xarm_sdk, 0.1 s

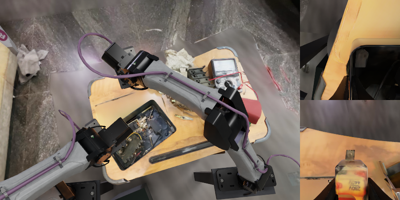R 389 57 103, 40 8 -91, 23 -97 1, 30. L 147 168 56, 15 9 -99, 53 -85 0, 3. Camera 53 21 798, 33 -3 -95, -9 -100 0
right.set_servo_cartesian([389.2, 57.1, 103.2, 179.4, -23.9, 13.4])
right.set_gripper_position(286)
left.set_servo_cartesian([147.2, 167.6, 56.3, 179.8, -9.7, 31.8])
left.set_gripper_position(31)

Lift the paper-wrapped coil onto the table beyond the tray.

right.set_servo_cartesian([400.4, 58.8, 95.4, 179.7, -26.2, 11.7])
right.set_gripper_position(238)
left.set_servo_cartesian([146.4, 168.9, 49.3, 179.9, -9.7, 32.3])
left.set_gripper_position(0)
